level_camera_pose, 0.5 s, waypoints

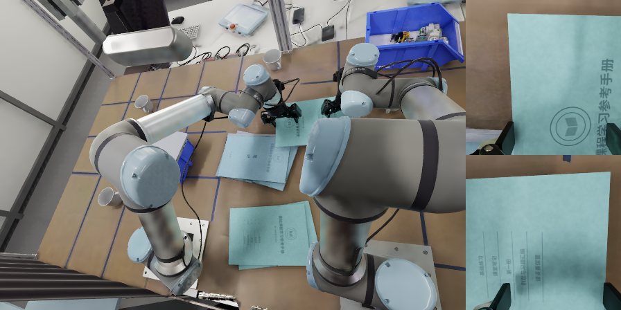R 126 860 534, -15 99 1, 98 15 -9, 88. L -77 860 553, 16 99 -1, 98 -16 -9, 88. Camera 927, -30 84 44, 94 34 0
R532715383485599501598515491088 L481715388516599499598484491088

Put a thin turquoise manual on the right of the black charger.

R527716392485599502598515489088 L478715398516599499598484488087
